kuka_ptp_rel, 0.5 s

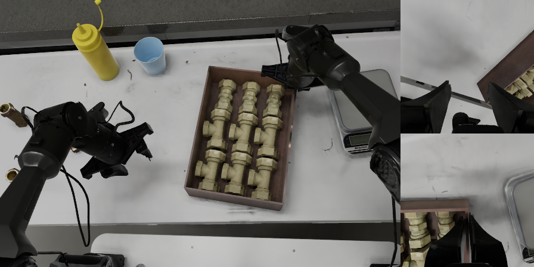R joints 25 117 -92 -8 59 39, 413 -122 75, 17 -2 -98, -15 -99 0, 4. L joints -1 79 -48 -20 64 -25, 218 222 120, 0 -26 -97, 53 -82 22, 54. Camera 4 1 845, 35 11 -93, 4 -99 -11

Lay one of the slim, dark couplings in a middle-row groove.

R: GRIP(0.0)
L: PTP_REL {A1 42.91, A2 -3.17, A3 9.18, A4 -11.83, A5 0.98, A6 1.20}
L: GRIP(53.0)
